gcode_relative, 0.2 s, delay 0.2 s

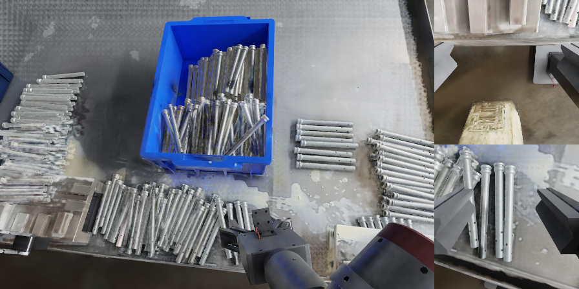R 401 60 76, 33 23 -91, 27 -95 -15, 54. L 318 467 147, 2 -1 -100, -1 -100 1, 82. Camera 338 45 650, 36 16 -92, 12 -98 -12

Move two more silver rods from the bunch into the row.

T1 G91 G1 X0.2 Y-0.6 Z-0.6 A-0.2 B0.3 C-0.3 S53.8
